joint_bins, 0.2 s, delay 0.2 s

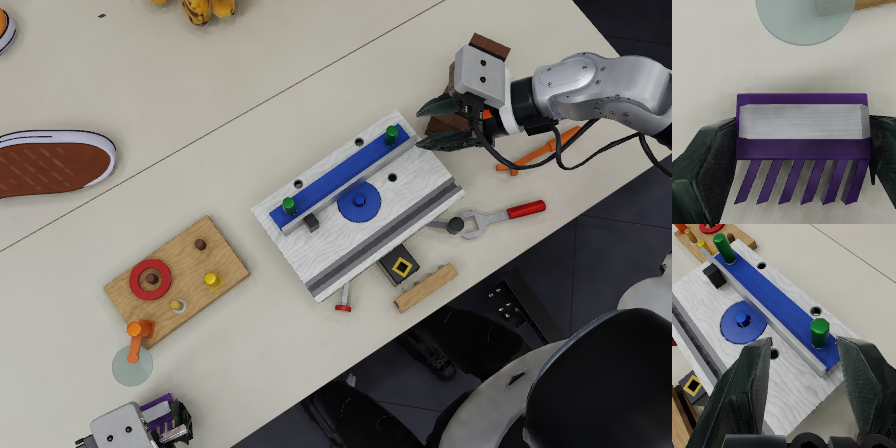R joints -61 -84 37 -12 88 46 22, 319 -122 162, 49 65 -58, 74 -67 -13, 37. L joints 17 72 24 -5 -55 46 -25, 249 347 33, 63 -10 -77, -18 -98 -1, 64. Camera 164 128 771, 20 -15 -97, -59 -81 1

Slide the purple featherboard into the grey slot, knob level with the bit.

135 135 128 140 136 123 147 119 145 106 142 100 135 107 127 69
